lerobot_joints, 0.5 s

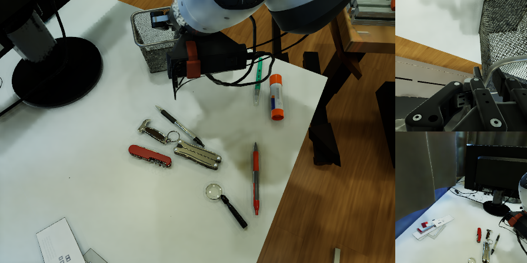R joints 89 53 -45 -105 -3 128 130, 335 -473 101, -58 -28 -76, 30 -95 12, 22. Camera 811 -398 544, -46 -4 -89, -8 100 0
{"j1.pos": 89.0, "j2.pos": 52.7, "j3.pos": -44.5, "j4.pos": -105.4, "j5.pos": -3.4, "j6.pos": 127.6, "j7.pos": 129.7, "grip.pos": 24}

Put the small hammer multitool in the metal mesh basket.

{"j1.pos": 92.5, "j2.pos": 50.0, "j3.pos": -45.6, "j4.pos": -102.7, "j5.pos": -8.0, "j6.pos": 125.7, "j7.pos": 124.1, "grip.pos": 34}
